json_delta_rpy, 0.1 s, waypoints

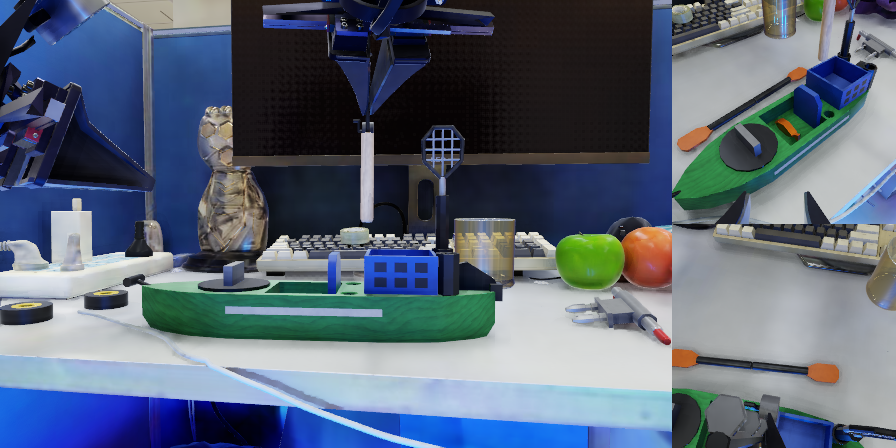R 406 -43 196, 75 7 -65, 8 -100 -1, 3. L 317 126 128, 64 -68 -34, -73 -69 1, 26. Camera -33 -16 111, 100 0 -4, 0 -100 0

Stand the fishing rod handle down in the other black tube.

{"right": {"position": {"x": -27.4, "y": -23.7, "z": 1.4}, "rotation": {"roll": 0.1, "pitch": -0.2, "yaw": -0.7}, "grip": 0.00}, "left": {"position": {"x": 0.0, "y": 0.1, "z": 0.1}, "rotation": {"roll": 0.3, "pitch": 0.1, "yaw": 0.0}}}
